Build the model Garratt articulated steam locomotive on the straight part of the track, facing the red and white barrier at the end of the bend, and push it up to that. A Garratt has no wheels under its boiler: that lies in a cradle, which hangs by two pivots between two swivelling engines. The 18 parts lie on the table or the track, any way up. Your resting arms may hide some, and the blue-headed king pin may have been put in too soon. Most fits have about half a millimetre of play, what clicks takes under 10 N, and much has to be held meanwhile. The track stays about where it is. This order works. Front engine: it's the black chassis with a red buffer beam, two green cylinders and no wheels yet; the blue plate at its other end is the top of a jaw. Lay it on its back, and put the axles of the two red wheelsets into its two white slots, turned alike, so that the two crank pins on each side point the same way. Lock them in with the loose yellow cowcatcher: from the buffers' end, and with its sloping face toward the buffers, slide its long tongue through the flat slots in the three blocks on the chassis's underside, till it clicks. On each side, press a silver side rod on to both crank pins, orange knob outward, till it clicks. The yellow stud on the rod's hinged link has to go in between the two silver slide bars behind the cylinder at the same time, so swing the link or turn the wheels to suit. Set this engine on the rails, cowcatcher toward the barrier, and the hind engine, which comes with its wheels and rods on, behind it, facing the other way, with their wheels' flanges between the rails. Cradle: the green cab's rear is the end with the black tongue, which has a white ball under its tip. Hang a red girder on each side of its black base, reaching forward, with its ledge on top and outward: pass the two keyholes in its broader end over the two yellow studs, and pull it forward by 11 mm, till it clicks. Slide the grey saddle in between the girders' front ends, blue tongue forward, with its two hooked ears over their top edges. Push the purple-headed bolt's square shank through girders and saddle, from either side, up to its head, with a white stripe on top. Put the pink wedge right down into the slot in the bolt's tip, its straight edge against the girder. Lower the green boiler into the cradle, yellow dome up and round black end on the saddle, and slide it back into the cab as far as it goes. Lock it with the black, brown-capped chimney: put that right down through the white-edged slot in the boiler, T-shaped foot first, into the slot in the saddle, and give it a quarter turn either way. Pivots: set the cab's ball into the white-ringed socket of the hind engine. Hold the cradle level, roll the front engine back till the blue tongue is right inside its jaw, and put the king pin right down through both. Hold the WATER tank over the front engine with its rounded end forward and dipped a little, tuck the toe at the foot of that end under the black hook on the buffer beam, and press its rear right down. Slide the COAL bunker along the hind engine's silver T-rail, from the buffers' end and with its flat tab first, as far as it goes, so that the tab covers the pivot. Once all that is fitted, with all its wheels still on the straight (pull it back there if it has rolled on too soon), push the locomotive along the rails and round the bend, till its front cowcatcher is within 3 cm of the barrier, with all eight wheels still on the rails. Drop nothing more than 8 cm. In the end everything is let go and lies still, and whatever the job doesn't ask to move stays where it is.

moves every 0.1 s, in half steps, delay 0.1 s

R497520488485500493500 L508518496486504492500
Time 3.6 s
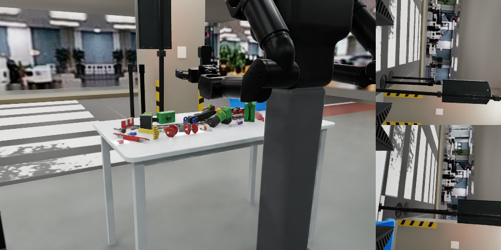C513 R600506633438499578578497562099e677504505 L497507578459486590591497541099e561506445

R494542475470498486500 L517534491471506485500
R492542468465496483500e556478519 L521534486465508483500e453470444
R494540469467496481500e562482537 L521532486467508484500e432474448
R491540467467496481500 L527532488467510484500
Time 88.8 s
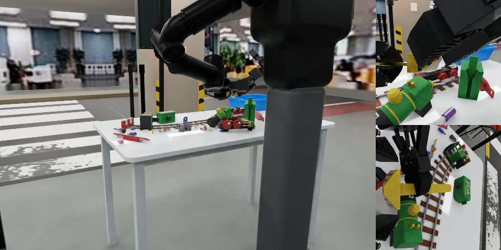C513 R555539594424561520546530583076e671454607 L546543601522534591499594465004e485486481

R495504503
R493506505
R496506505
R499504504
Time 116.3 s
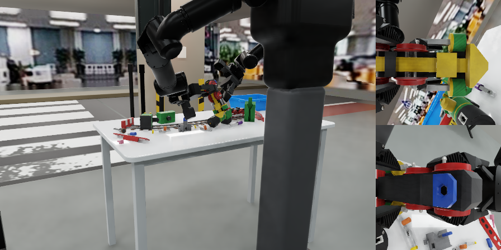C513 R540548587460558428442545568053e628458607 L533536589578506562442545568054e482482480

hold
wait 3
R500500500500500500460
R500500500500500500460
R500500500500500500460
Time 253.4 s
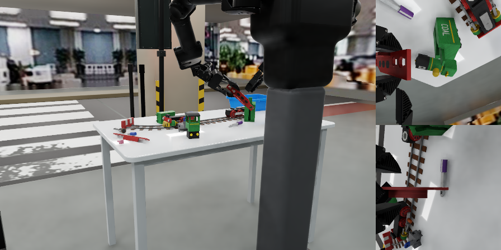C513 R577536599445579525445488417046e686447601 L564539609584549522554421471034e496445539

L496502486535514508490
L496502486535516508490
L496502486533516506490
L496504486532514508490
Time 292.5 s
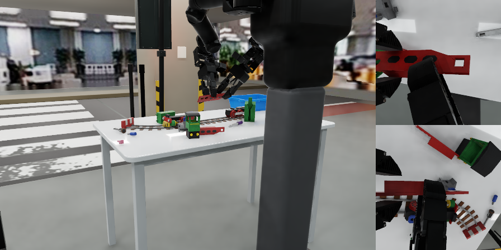C513 R540541592436577504447452570038e654458610 L530544585514585449550449430039e511446550

R494508501
R496508499
R498504499
hold
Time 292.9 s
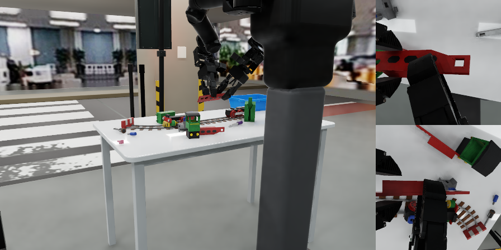C513 R539542592436577505447452570038e653459609 L530544585514585449550449430039e511446550

hold
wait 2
R500500500500500500462
R500500500500500500462
R500500500500500500472
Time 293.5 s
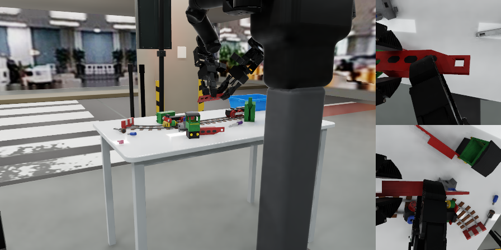C513 R539542592436577504447452570025e653459609 L530544585514585449550449430039e511446550

R500500500500500500480
R500500500500500500480
R500500500500500500480
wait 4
L500500500500500500514
L500500500500500500514
L500500500500500500512
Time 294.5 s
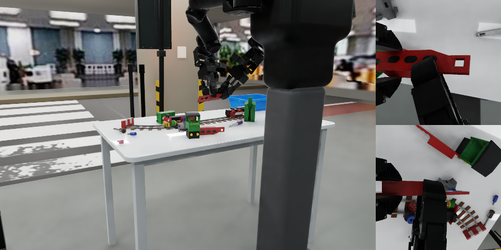C513 R539542592436577504447452570021e653459609 L530544585514585449550449430042e511446550

L500500500500500500506
hold
hold
hold
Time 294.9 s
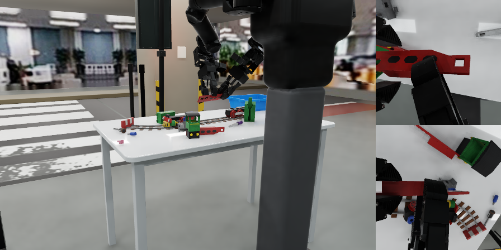C513 R539542592436577504447452570021e653459609 L530544585514585449550449430051e512445550

hold
L495474516
L491446531
L485440542
L484448536
L489472520
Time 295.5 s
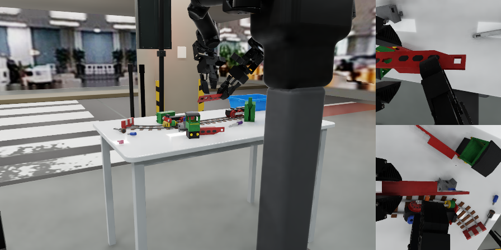C513 R539542592436577504447452570021e653459609 L529535590515584448550448430051e514442551

L493490509
L496498502
hold
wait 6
R549500506496504499490 L464506468513502487516
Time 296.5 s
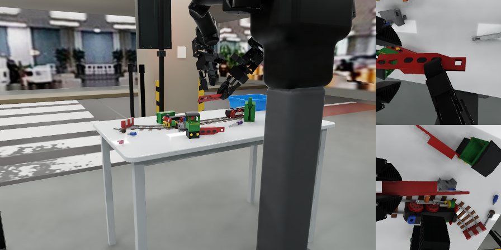C513 R539542592436577504447452570021e655458609 L528532592515584448550449430051e512440549

R600500513490508497490 L430512437524502476516
R624504518487510494490 L411508419527500470526
R620498514488510496490 L430508418525506469519
R601498496487512494490 L427510418527504470513
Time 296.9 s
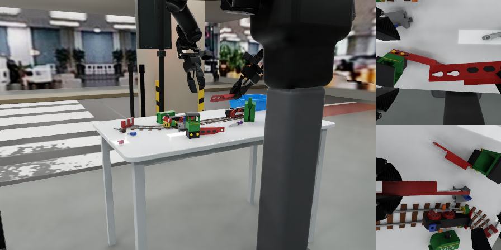C513 R558543595438579503450458576021e671456606 L513535580528588463541454421071e490437531

R583498477482514493490 L421512419528502471506
R545496434476518491490 L437518429526502474500
R519498405473522489490 L452522441524502476500
R490498387475518490490 L473538448530502475500
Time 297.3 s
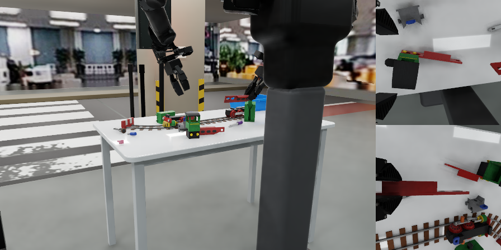C513 R573543587444583499459473587021e681454602 L498537566545587480531464412081e474440504

R484508395478518490490 L479554450534500476500
R458526408482512493490 L492558453533500478500
R439546423488508496490e398552516 L495556458530500478500
R430558431491508495490e387556507 L494552462529500480500
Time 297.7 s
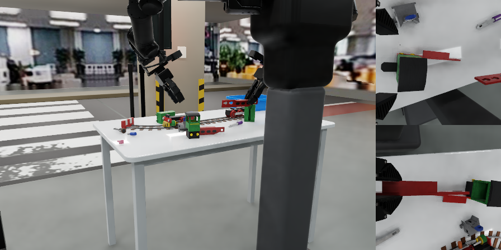C513 R567547567448585493469489594021e667463605 L495546557559581500524483404081e471448487

R430564431492508494490 L492550465527498483500
R428566430494508495490 L494538472518498487500
R425564430493506497490 L495530478513498490500
R424566434491506495490 L499518492509500495500
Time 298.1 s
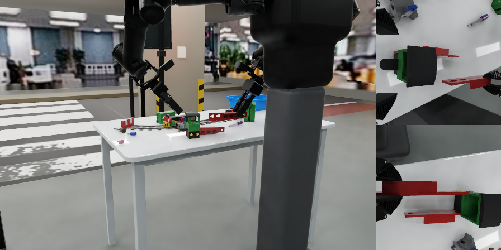C513 R549560550450586490474496596021e643477602 L494555551568572515523499403081e472456484

R422568440492508494490 L499512492502500497500
R428562468495506496490
R434554496
R458538515
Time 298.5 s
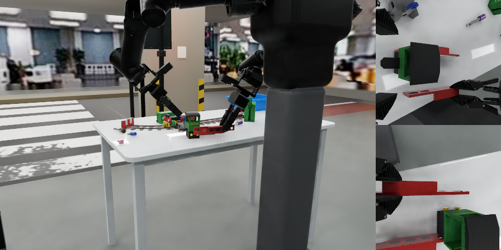C513 R534573543452587489477500597021e628485595 L494557550569571515523499403081e473458484

R477524510
R491512505
R497504500
hold
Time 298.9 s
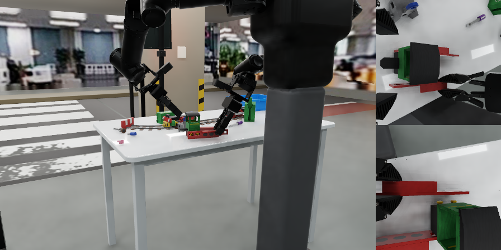C513 R531575544452587490478499597021e624486593 L494557550569571516523499403081e473459485

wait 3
L515516504
L528528507
L529530503
L523524500
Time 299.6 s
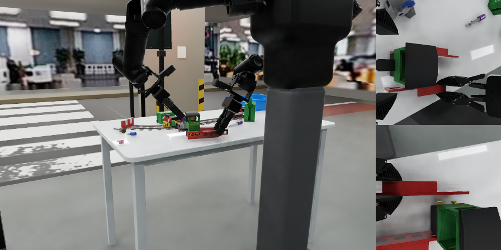C513 R531575544452587489477500597021e624486593 L497560551569570516523500403081e473460486

L518522499
L517518501
L514516498
L508510499
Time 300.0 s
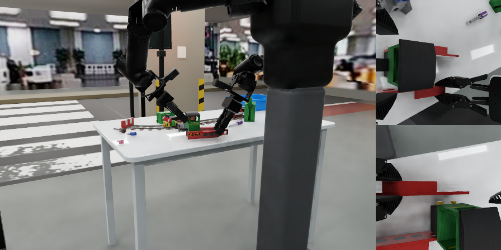C513 R531576544452587489477500597021e624486593 L501563552569570516523500403081e473462488

L508510499
L510512500
L511514499
L508510496
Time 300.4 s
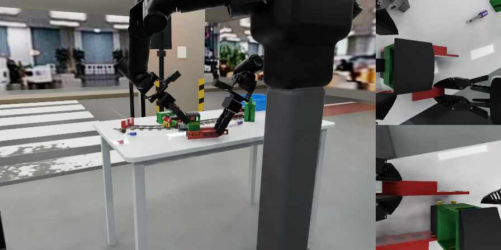C513 R531576544452587489477500597021e624486593 L503565553569570516523500403081e474462489

L504506495
L501504498
L501504498
hold
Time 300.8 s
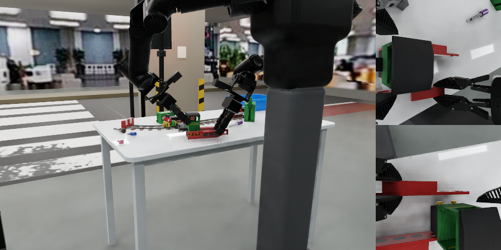C513 R531576544452587489477500597021e624486593 L504566553569570516523500403081e474463489

L498502496
hold
hold
hold
L500500500502500501460
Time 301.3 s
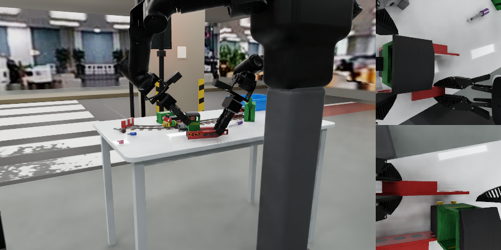C513 R531576544452587489477500597022e624486593 L503566552569570516523499403081e474463489

L500500500502500501460
L500498500500500500460
L499498502500500500460
L500500503501500498460
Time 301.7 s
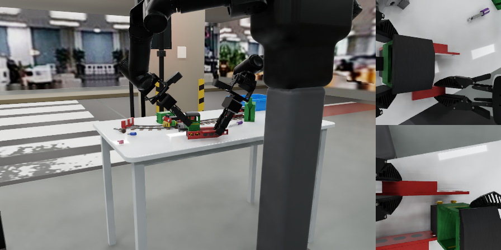C513 R531576544452587489477500597022e624486593 L504566552569571516523500403062e474463489

L500500503501500498460
hold
hold
hold
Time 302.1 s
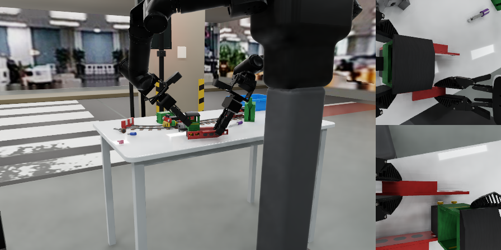C513 R531576544452587489477500597022e624486593 L503566552569570516523500403062e474463489

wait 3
R499502504
R500506510497500498490
R498506512
R496504517498500499490
R496502515
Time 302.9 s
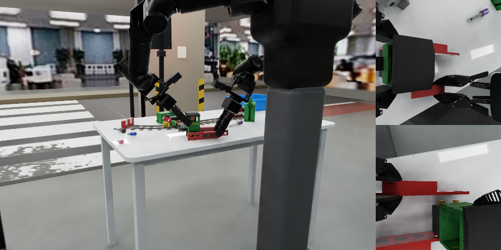C513 R531577545453587487477502597022e624486593 L503566552569570516523500403062e474463489

R497502516500500500490
R500502510
R501502508
R501500508
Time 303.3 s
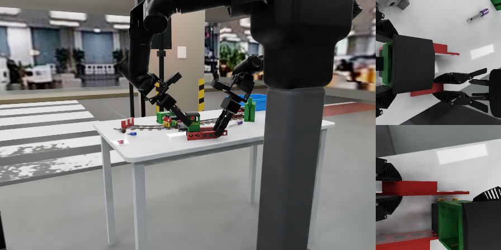C513 R530577546453587486477503597022e624486593 L503566552569570516523500403062e474463489

R501500508
R499500507
R500500503
hold
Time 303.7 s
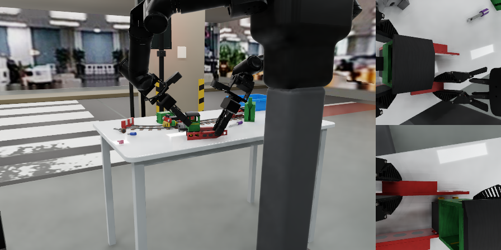C513 R530577546453587486477503597022e624485593 L503566552569570516523500403062e474463489

hold
R502500504500500497490
R501500506
hold
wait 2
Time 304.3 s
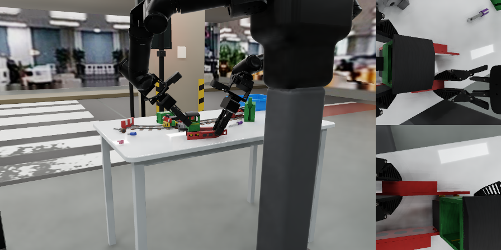C513 R530577547454588486477503597022e623485594 L503566552569570516523500403062e474463489

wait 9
R500500503
R499500504
R499500507
R498500509
R497500510
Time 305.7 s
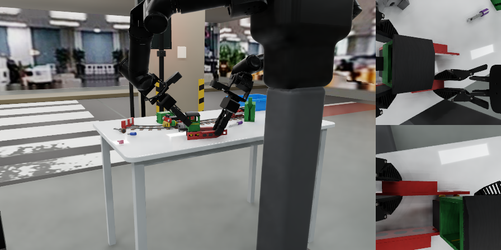C513 R530577547454588485477504597022e623485594 L503566552569570516523500403062e474463489

R497500513e507510495
R497500513e507512495
R497500510500504500490
R497500510
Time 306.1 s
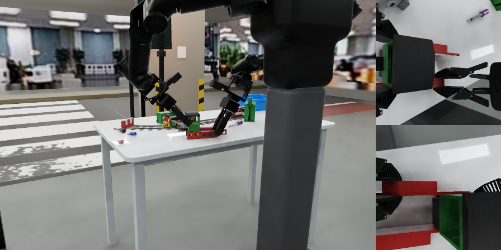C513 R530577549455588485476504597022e624486593 L503566552569570516523500403062e474463489

R498500509
R498502509
R499500504
hold
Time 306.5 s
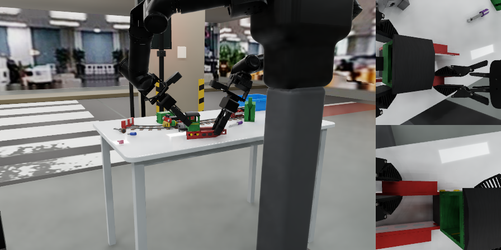C513 R530577550455588486477504597022e624486593 L503566552569570516523500403062e474463489

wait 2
R502500501
R506500502
R506500502
R506500502
R506500502
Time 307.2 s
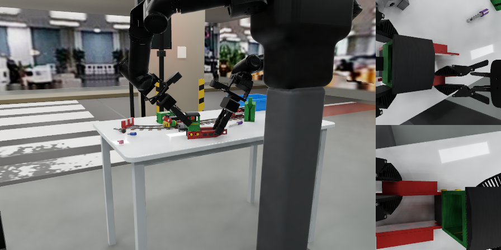C513 R531577550455588486478504597022e625486593 L503566552569570516523500403062e474463489

R506500502
R506500502
R507500503
R509502502e512508497
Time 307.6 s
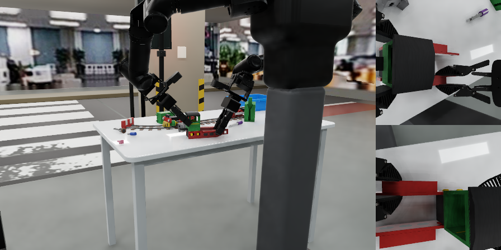C513 R532577550454588486478504597022e626486594 L504566553570570516523500403062e474463489

R509502502e512510497
R509502502
R510502503 L496500499
R509502502 L496502499
